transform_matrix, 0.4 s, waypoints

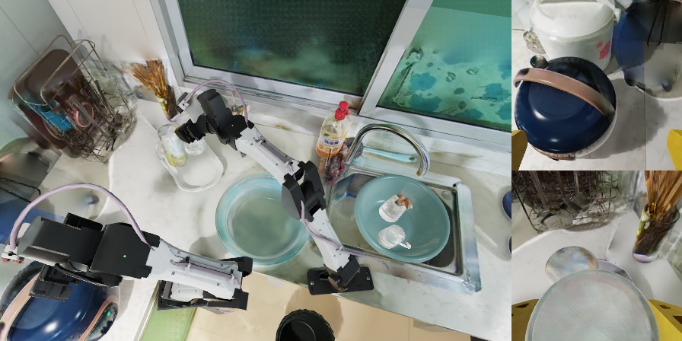R 485 218 235, 49 73 -47, 83 -56 0, 65. L 41 420 395, 17 79 -60, 98 -21 0, 94. Camera -120 31 972, 49 -3 -87, -8 -100 -1
right matrix: 0.267 0.830 0.490 0.485 0.389 -0.558 0.733 0.218 0.882 -0.005 -0.472 0.235; gripper: 0.065
left matrix: 0.123 0.978 0.167 0.041 0.584 -0.207 0.785 0.420 0.803 0.001 -0.596 0.395; gripper: 0.094

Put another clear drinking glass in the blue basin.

right matrix: 0.408 0.529 0.744 0.435 0.251 -0.849 0.466 0.069 0.878 -0.003 -0.479 0.258; gripper: 0.024
left matrix: 0.123 0.978 0.167 0.041 0.583 -0.208 0.785 0.420 0.803 0.001 -0.596 0.395
